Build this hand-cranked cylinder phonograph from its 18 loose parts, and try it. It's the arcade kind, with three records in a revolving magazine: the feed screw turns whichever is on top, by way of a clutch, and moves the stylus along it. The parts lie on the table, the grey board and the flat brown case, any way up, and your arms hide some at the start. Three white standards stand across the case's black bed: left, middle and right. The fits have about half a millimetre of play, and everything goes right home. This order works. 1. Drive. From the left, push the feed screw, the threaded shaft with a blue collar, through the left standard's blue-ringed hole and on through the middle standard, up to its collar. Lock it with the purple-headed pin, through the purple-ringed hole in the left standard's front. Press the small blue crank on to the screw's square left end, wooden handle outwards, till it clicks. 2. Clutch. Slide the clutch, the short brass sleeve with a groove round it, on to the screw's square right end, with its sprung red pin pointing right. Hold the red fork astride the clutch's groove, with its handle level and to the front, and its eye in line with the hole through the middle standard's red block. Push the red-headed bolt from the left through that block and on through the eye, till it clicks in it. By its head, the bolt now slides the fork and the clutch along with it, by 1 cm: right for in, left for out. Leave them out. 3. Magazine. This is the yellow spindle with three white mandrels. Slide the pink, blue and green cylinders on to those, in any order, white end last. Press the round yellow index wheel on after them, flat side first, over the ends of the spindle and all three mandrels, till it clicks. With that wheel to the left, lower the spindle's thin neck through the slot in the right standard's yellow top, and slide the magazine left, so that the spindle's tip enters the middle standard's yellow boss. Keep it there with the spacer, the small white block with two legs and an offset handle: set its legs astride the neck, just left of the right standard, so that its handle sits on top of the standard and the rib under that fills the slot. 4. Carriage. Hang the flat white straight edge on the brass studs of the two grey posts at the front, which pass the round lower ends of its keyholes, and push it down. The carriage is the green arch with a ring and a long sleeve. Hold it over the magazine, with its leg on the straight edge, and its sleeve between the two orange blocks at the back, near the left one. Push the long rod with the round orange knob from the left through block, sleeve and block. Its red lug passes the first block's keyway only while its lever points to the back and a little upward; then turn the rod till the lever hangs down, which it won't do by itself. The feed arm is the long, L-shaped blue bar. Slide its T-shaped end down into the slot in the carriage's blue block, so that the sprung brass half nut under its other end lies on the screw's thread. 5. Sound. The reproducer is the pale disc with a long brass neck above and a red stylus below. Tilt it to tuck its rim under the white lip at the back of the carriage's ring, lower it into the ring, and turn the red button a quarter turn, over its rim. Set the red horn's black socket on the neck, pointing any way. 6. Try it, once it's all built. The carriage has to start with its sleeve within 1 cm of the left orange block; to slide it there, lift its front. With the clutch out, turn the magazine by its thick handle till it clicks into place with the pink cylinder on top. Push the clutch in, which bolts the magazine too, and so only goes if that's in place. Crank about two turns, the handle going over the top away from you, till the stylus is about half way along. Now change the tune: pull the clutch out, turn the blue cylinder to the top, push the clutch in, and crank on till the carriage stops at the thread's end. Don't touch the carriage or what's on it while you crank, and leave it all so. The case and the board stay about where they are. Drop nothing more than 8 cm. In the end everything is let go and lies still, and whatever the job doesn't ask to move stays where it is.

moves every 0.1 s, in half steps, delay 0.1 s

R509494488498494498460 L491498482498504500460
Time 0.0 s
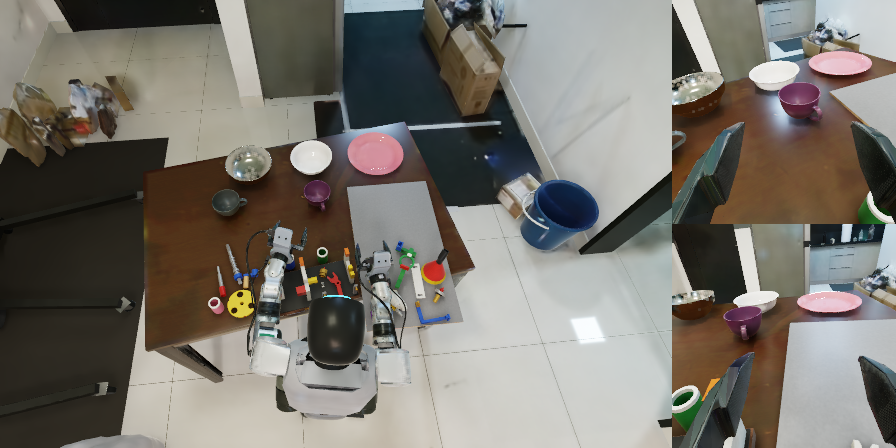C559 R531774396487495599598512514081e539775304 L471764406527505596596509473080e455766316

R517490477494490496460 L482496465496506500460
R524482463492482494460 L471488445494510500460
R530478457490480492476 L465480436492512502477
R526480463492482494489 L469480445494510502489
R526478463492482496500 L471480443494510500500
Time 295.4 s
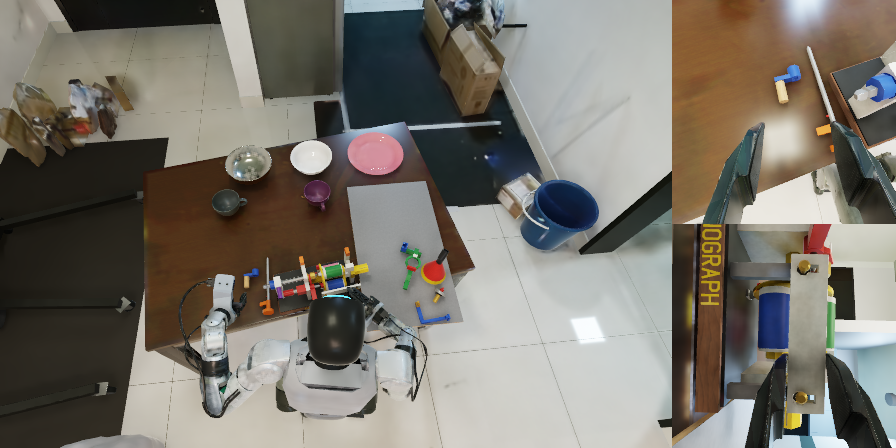C559 R512786361424498565503400500028e547776291 L432771353511561579599500487050e434755280

R500520498494500496490
R502524496492500494490
R504520494492500494490
R504524494492500492490
R504522494494500492490
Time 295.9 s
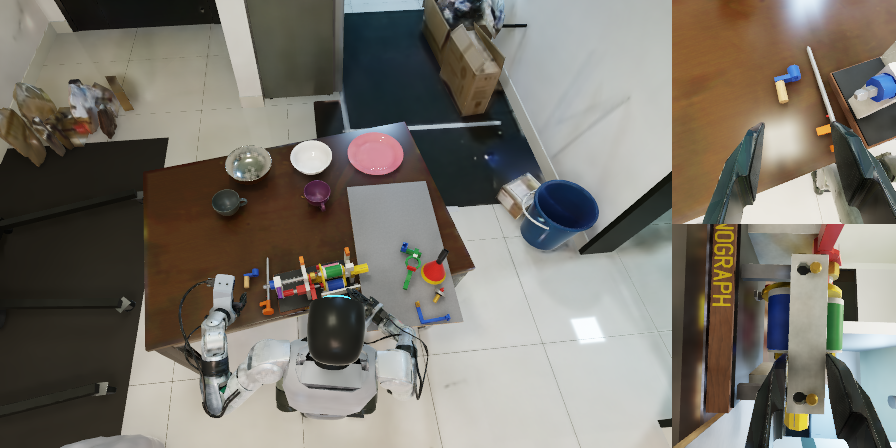C559 R512788361424500565502400502028e549775291 L432771353511561579599500487050e434755280

R504522494494500492490
R504522494494500492490
R504522494494500492490
R504522494494500492490
R504522494494500492490
R504520494494500494490
R504518494494500494490
R504518494494500494490
R504518494494500494490
R504510498496500496490
R502504500498500498490
R502504498498500498517
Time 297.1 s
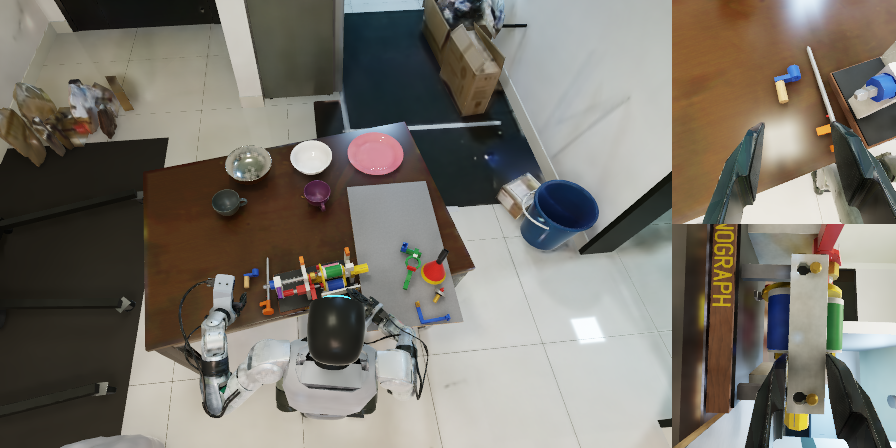C559 R512788361424499565502400501028e549775291 L432771353511561579599500487050e434755280

R504506498498500498517
R502504500500500498512
R500496500
R500494502
R500492502
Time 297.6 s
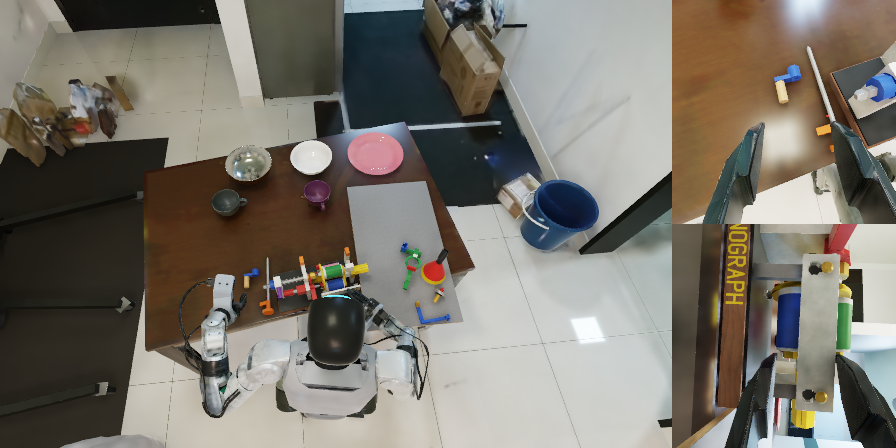C559 R513790360424503565499400503044e549775291 L432771353511561579599500487050e434755280

R498494500
R500494502
R500494502
hold
hold
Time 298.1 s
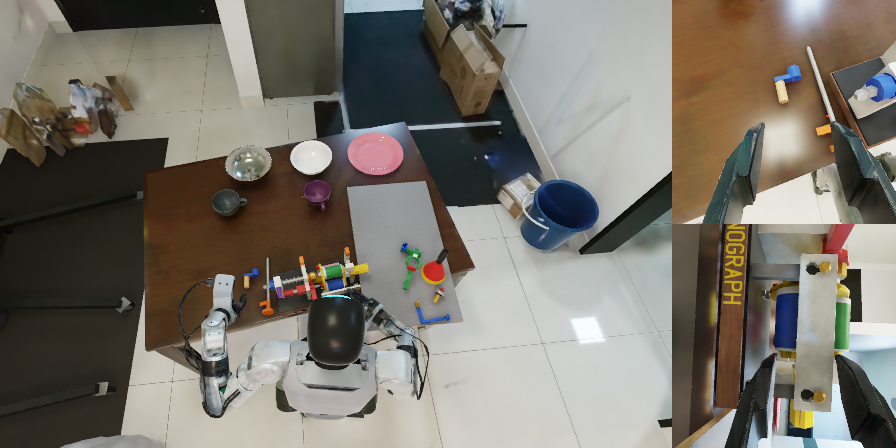C559 R513790360424502565500400503044e550775290 L432771353511561579599500487050e434754279

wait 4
R513500487 L504504498498510502481
R527500477 L510510498496520502481
R547492478496502490528 L516518499494534504489
R559482487493502478528 L520522501494544504500
R569474511488504460516 L524530499492556506500
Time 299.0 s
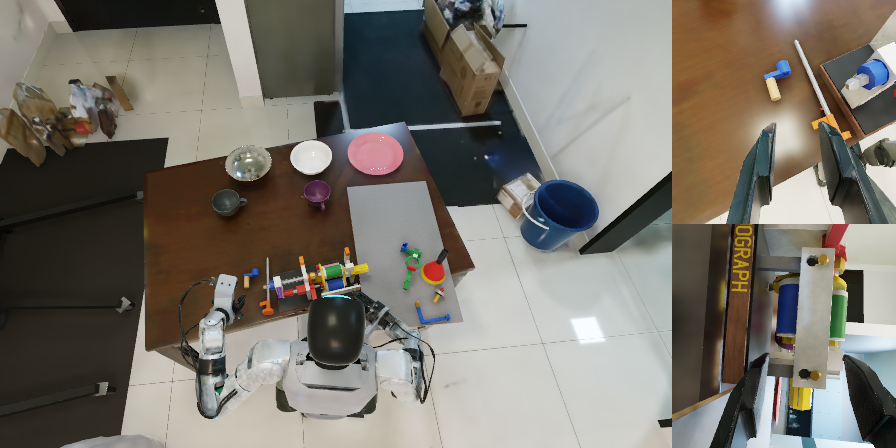C559 R518789358424506565495400504063e553774289 L434773352521563575596500473031e432751278

R569472529486506449500 L528534499490564506500
R570472541483508443500 L530538497490568506500
R572476543483508441500 L530540495488568507500
R574482543481508439500e558458547 L528540493488570509500
R574488543481510439500 L528540491488570509500
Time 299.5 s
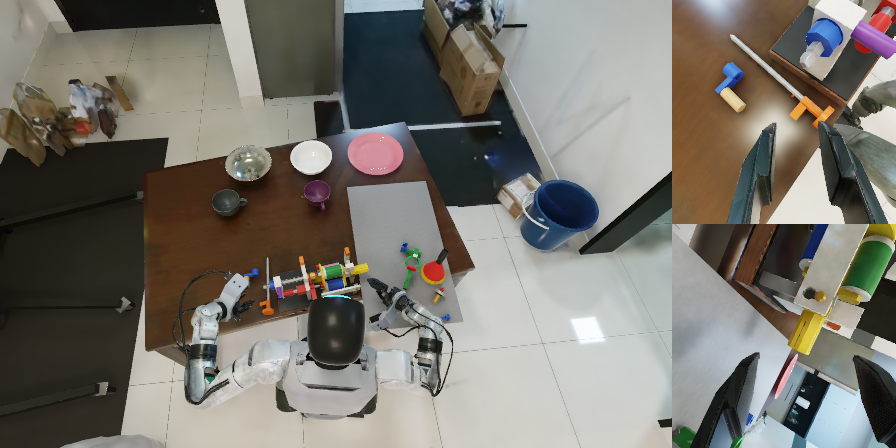C559 R532785364435540565459410514072e562770293 L440779352547569555576500434031e426744282

R572494541479510439500 L526540489488568509500
R572498541479510441500 L525542487486568509500
R580504540479512439500 L521538487486562509500
R582510540479512437500 L517534487488554507500
R584514540479512435500 L509528488490542506500
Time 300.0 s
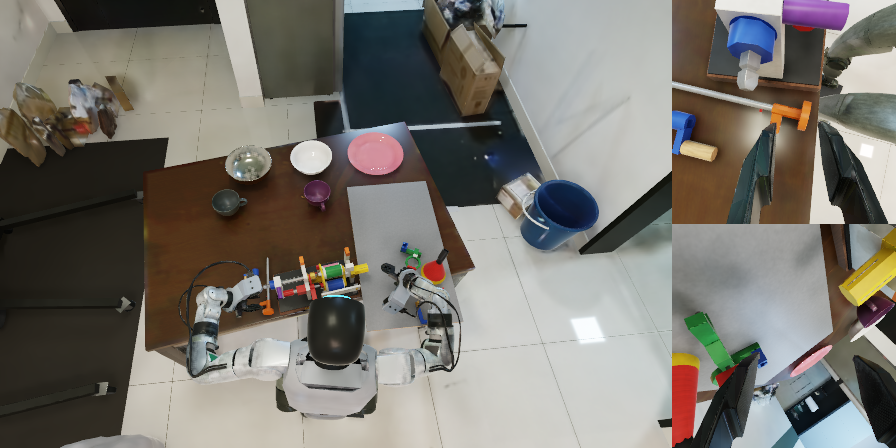C559 R548781375468574559420445526072e570758308 L447788351564575516528497404031e424744297

R590518538477512433500 L508522492492534504500e502492538
R584520532479512441500 L506512494496518502500e497484524
R579518526484512447500 L502502498498508500500
R563518519486510457500 L504498504
R555514518490508464500 L502494508
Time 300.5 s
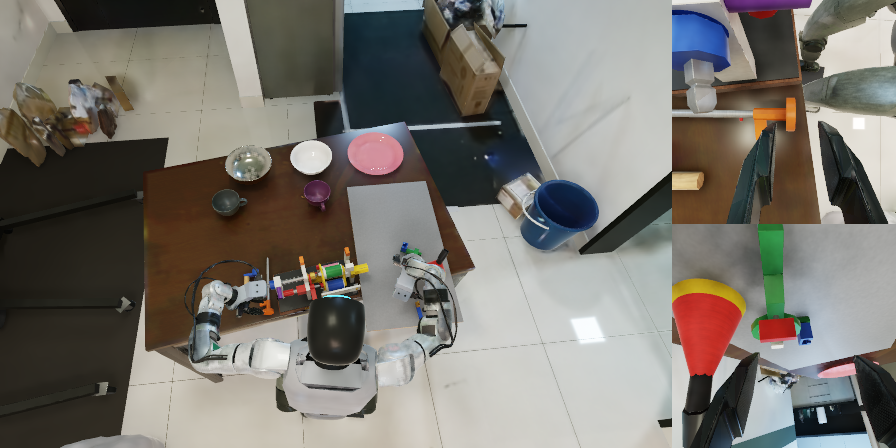C559 R562784383505587549407487534072e569750320 L448792348563578500510492401031e424744303

R539508510495508478500 L500492508
R526500505497506488500 L500492508e496488504
R514494505502504496500 L500494508e496488504
R514492505 L500496504
R512492505502504498500
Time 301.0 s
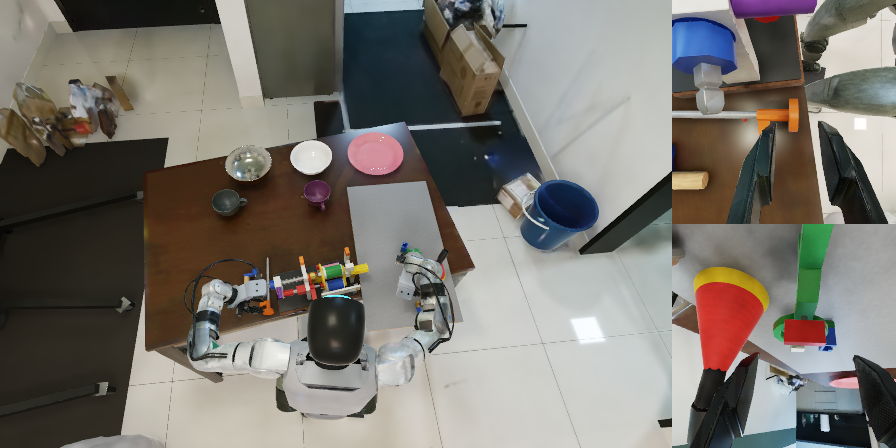C559 R566786384516588545406499535072e567748323 L448791349563577500509493401031e424742304

R512492505502504498500
R512492503
R508494502
R504494502
R502496502
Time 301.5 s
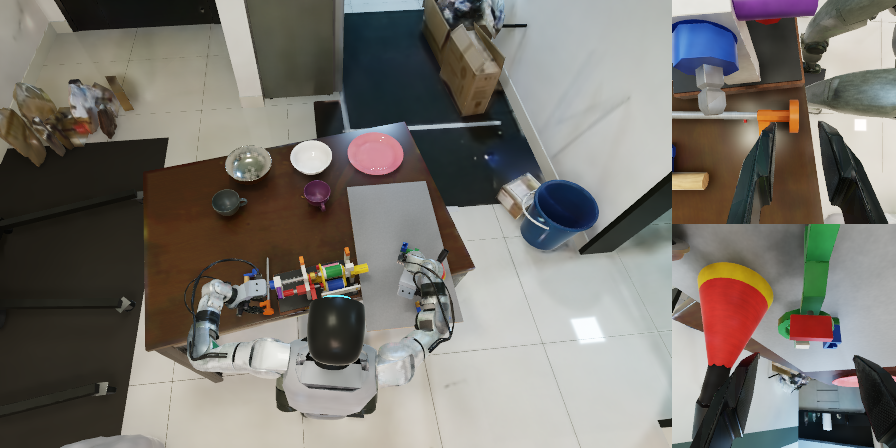C559 R567786385517587546407499536072e567748324 L449791349564577501510493401031e424742304

hold
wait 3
R502514506 L508514500
R502526510502500498500 L514526501
R505534512 L518534501
R503534512 L516534499498500502500
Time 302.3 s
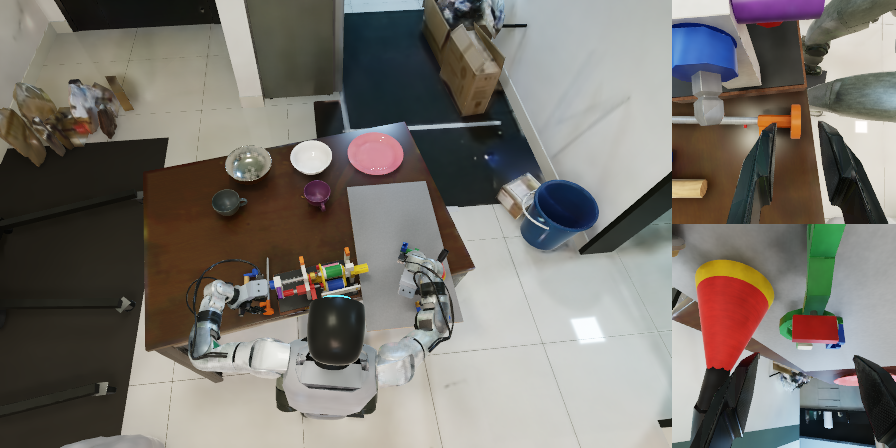C559 R568787386518587547407499537072e567748324 L450793349564577501510493401031e425743305

R504534508 L514528497
R502526508 L510524498
R500520506 L508522498e502502508
R498518506 L508520498e502500510
R498518506 L510518496
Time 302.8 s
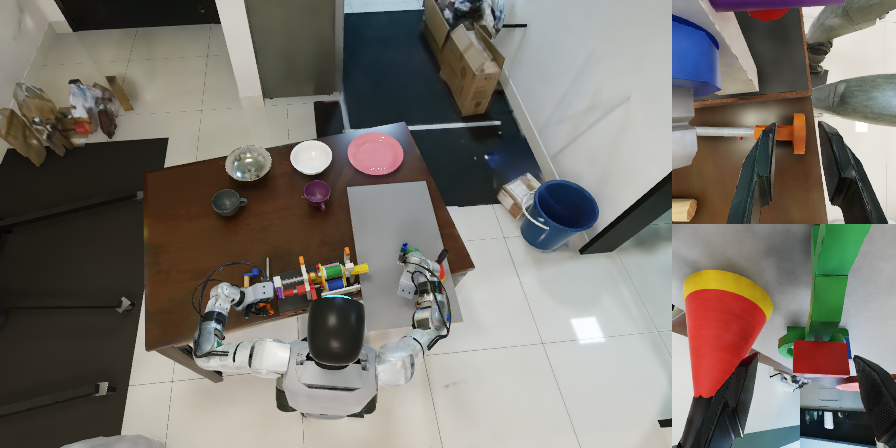C559 R569793388518587547407499537072e566749325 L453798350563577501510493401031e426746306

R498518506 L512516497
R500514504 L510512500
R498510502 L508508498
R496504502 L504506498
R494504502 L502506498
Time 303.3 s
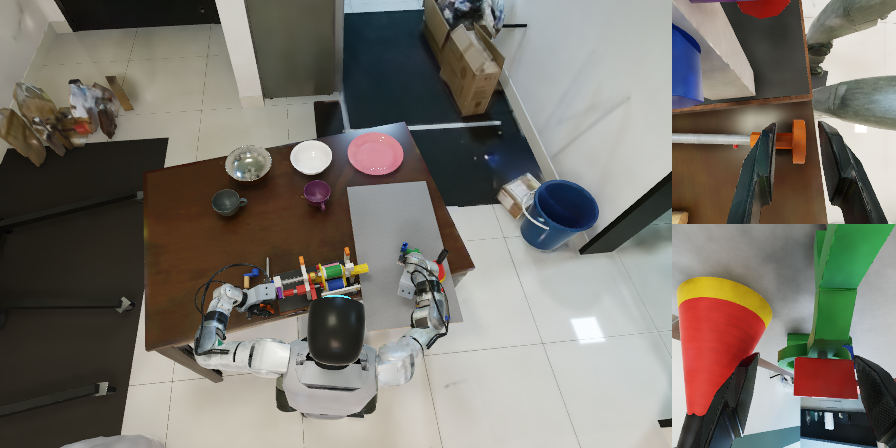C559 R569795389518587547407500537072e565749326 L454800350564577501511493401031e426746306

R496504500 L502506496
R496502500 L502504498
L502502498
hold
hold
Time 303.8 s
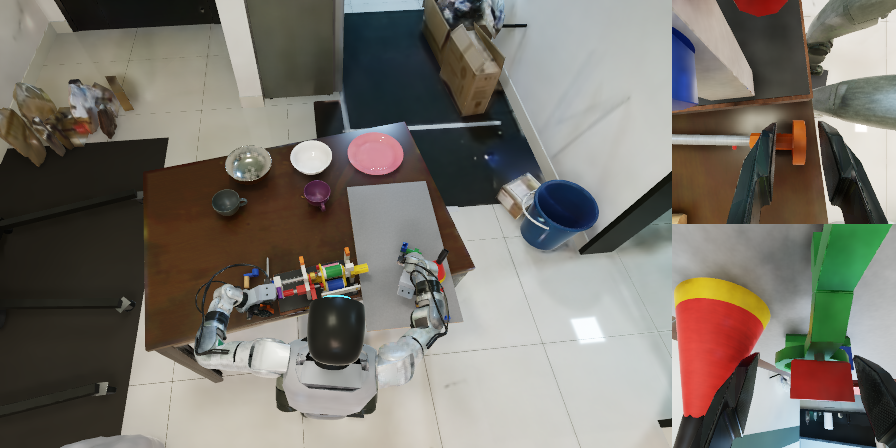C559 R569795389518587546407500537072e565749326 L454801350563577501510493401031e426747306

R498500500500500500466 L502500500498500500469
R498500500500500500466 L502500500498500500469
R498500500500500500479 L502500500500500500483
R500500500500500500490 L500500498500502500492
R500500500500500500490 L500500498500502500492
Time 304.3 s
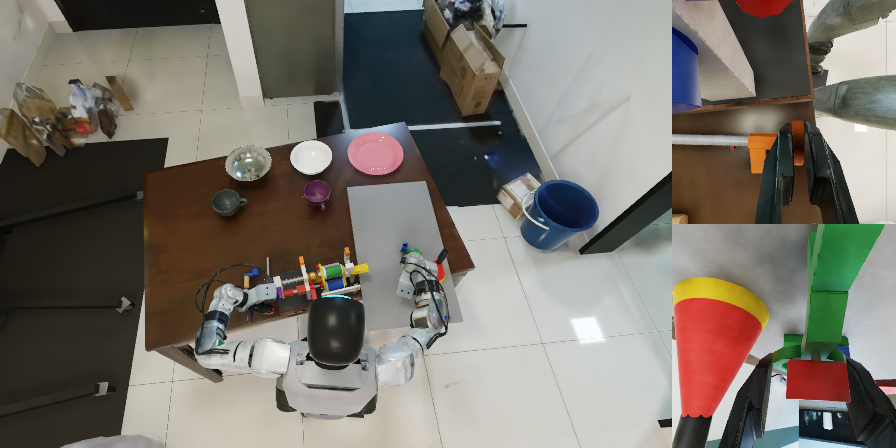C559 R569795389518587547407500537050e564749326 L454801350563577501511493401009e426747307

R500500500500500500490 L500500498500500500492
hold
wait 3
R500482500 L500480500
R500464500 L498460500
R478444497500496502490 L488452507506516508492
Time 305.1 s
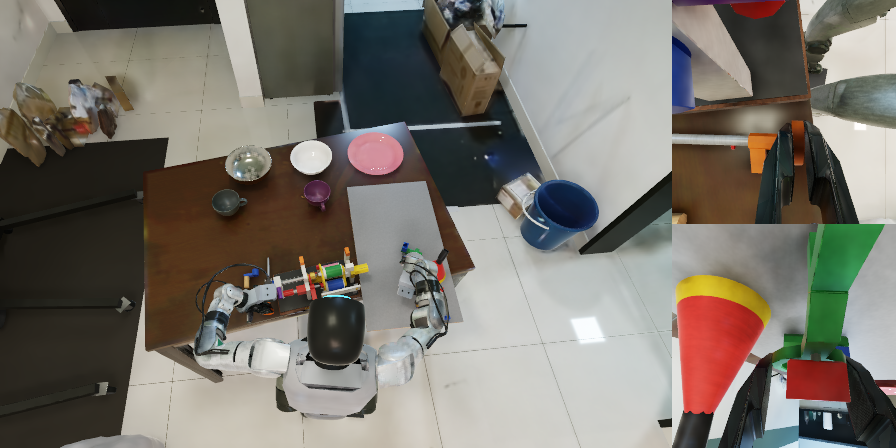C559 R569794389519587546407501537050e564749326 L454800349562578500510492401009e426746307

R458434494502492504490 L479454517515530513492
R425432487502482504490 L465466524523546523492
R403432484502476504490 L451476522525552531492
R387438479500472504490 L443482523528558535492
R387442475500474504490 L441486521528560535492
